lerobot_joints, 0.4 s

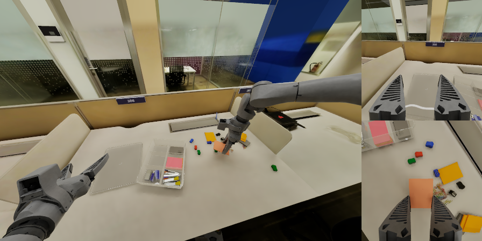R joints 59 -61 -125 -115 55 -59 33, 464 -259 83, 4 8 -100, 93 -37 1, 72. L joints 146 4 -26 -168 -34 5 18, 285 411 234, 86 32 -39, 35 -94 0, 119. Base. Camera 56 27 631, 78 0 -62, 0 -100 0
{"right_j1.pos": 58.9, "right_j2.pos": -61.0, "right_j3.pos": -125.2, "right_j4.pos": -114.8, "right_j5.pos": 54.7, "right_j6.pos": -59.2, "right_j7.pos": 32.9, "right_grip.pos": 60, "left_j1.pos": 145.6, "left_j2.pos": 3.9, "left_j3.pos": -26.4, "left_j4.pos": -167.6, "left_j5.pos": -34.4, "left_j6.pos": 5.2, "left_j7.pos": 18.2, "left_grip.pos": 99, "forward.pos": 0.0, "left.pos": 0.0, "turn_left.pos": 0.0}

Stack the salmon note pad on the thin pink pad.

{"right_j1.pos": 56.8, "right_j2.pos": -53.5, "right_j3.pos": -118.1, "right_j4.pos": -117.3, "right_j5.pos": 64.8, "right_j6.pos": -67.2, "right_j7.pos": 25.4, "right_grip.pos": 52, "left_j1.pos": 145.6, "left_j2.pos": 3.9, "left_j3.pos": -26.4, "left_j4.pos": -167.6, "left_j5.pos": -34.4, "left_j6.pos": 5.2, "left_j7.pos": 18.2, "left_grip.pos": 99, "forward.pos": 0.0, "left.pos": 0.0, "turn_left.pos": 0.0}
